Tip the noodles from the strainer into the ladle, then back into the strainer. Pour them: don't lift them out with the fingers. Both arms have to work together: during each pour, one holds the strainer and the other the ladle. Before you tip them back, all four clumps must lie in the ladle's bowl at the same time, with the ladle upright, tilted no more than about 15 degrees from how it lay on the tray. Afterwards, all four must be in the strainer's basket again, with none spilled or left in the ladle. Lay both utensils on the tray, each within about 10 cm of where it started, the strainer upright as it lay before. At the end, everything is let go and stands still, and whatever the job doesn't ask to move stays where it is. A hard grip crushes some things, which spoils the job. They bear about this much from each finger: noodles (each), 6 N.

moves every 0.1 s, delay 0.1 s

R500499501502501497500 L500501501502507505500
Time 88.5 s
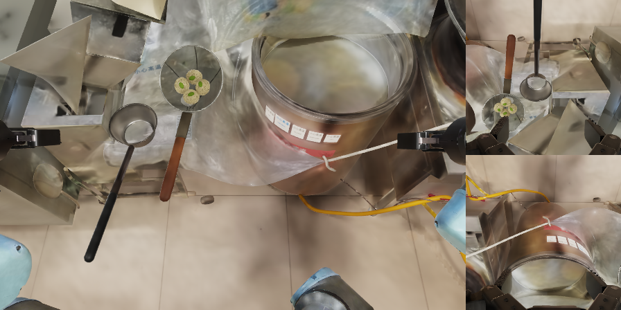C564 R585646326500589546400499502088 L402643330502587550400502500088

R499497503503501493500 L500501501504514509500
R499496504504501490500 L500502501505519512500
R498495504504501490500 L500501501505519512500
R499496504505502490495 L500502501505519513500
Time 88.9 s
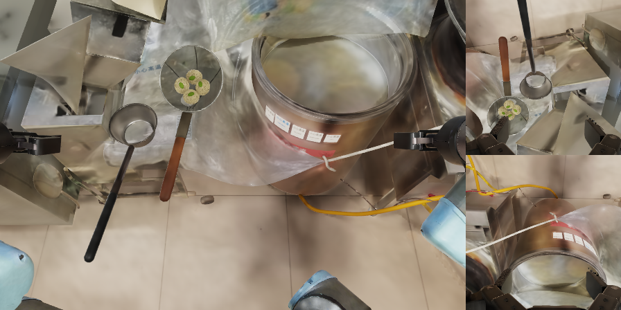C564 R585645327508586550400508503088 L402643330501585553402491517088

R498496504505502491495 L500501502506519513500
R499496504505502491493 L500502502506518512493
R499495504505501491500 L500501502505518512493
R499496504505501490495 L500502501505519512491
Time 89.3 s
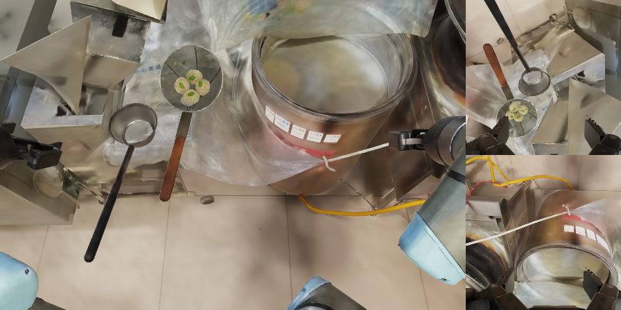C564 R584643328519582555402519506082 L402644331501581559411474538084

R498496504504501490500 L500501501505519513500
R498496503504502490495 L500502501506519512500
R499495504504502490500 L501501501506518513500
R499496504505502491495 L500502501505519512500
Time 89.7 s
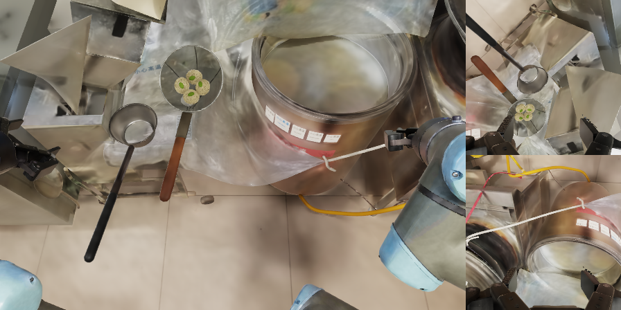C564 R584641330532574559406532510076 L402645332503577564430456557078

R499496504505501491500 L501501501505519513500
R499497504505501491495 L500502501505519512494
R499496504504501490500 L501502501506519513494
R498496504504502490495 L500502501505518512492
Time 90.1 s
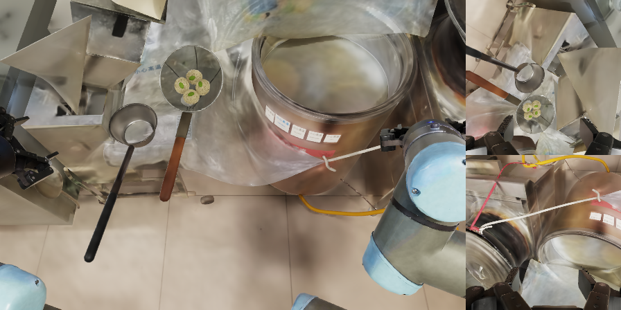C564 R583640331541566563410542513071 L402645332507573567453443567073

R498496504504502490500 L500502501505519513500
R498496504505502491495 L500502501505518512495
R499496504505501491500 L500502502505519512500
R499496504504501491495 L500502502505518512495
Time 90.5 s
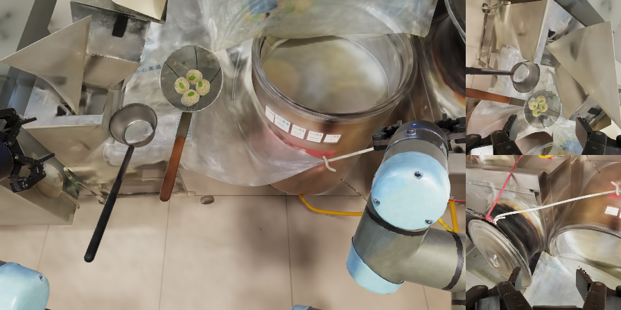C564 R583638333550557566416552518066 L403646332512570570480433571068

R499497504504501491500 L500502502505518512500
R499498503502501494500 L501502500504512508500
R499499503503501494500 L500502500503511507500
R499498503502501494500 L500502501503511508500
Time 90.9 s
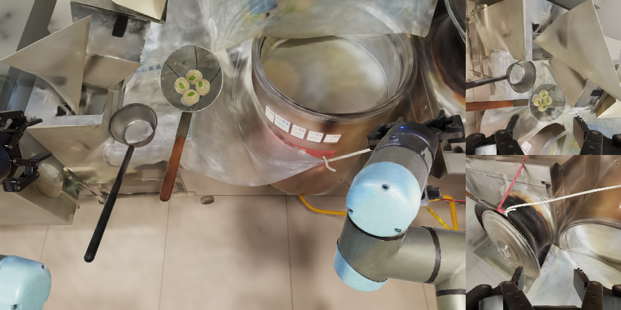C564 R582637334555550567421558521063 L403647333516569571499428570065

R499498503503501494500 L500501501503512509500
R499497502502501494495 L501501501503511507500
R499498502503501495495 L500501500503510506500
R499498502502501494495 L500501501503510506500
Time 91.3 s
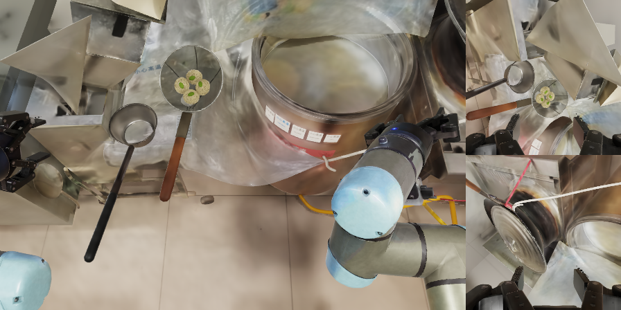C564 R582636335560543568427564525058 L403647333520568571518426565065

R499499502502501496500 L500501501502509506500
R499499502502500495500 L500501501502509506494
R499498502502500496500 L500500501503509506494
R499498502502500495500 L500500501503509506494
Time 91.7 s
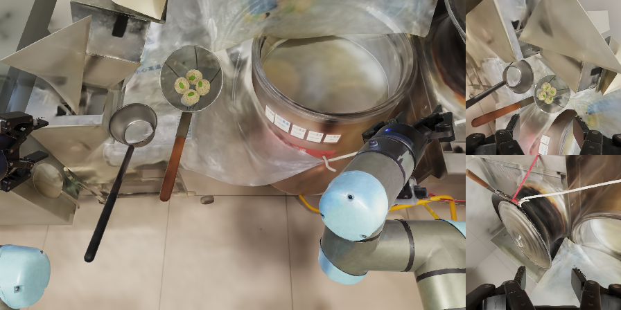C564 R582635335562538569430566527058 L403647333523567570529426561062

R499498502502501496500 L500501501503509506500
R500499502502501497500 L500501500501506504500
R500499502501501497495 L500500500502506504500
R499499502501500496495 L500501500502507505500
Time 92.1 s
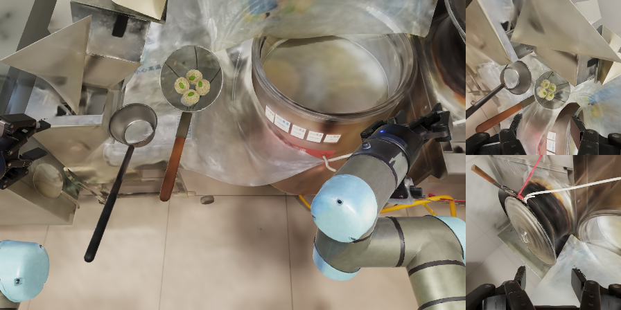C564 R582634336565533569434569529058 L403648333525567570540427556059

R499499502502500495495 L500500501503509506500
R499499501502501495500 L501501501502509506500
R499499501501501497500 L500500501502506504500
L500499501501503502500
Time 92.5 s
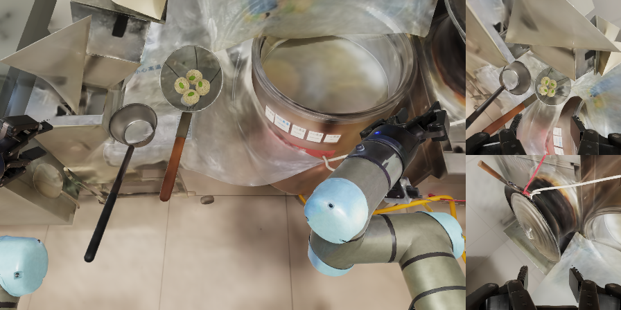C564 R581634336567527569438572531053 L403648333528567569551429548059

hold
hold
hold
hold
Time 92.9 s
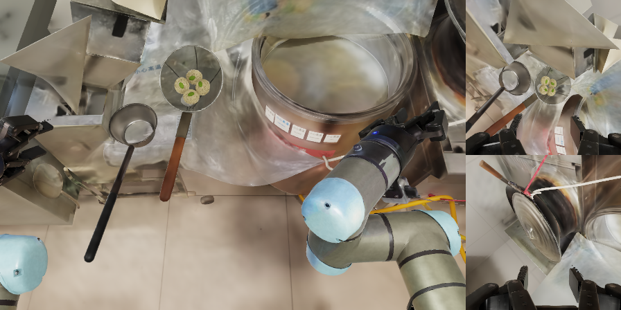C564 R581634337567528569438572531053 L403648333528567569551429548059

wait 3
R499500503
R495501510500498499500
R489502520499495498500
R482504531498492496500
R475506542498490495500
R467511551497488494500
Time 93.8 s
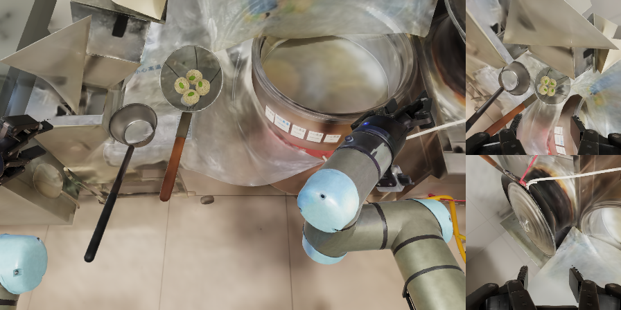C564 R575635347562526574439575525053 L403648333528567569551429548059

R460515558497486493500
R452521562497485491500
R445528565498484490500
R437536565498482489500
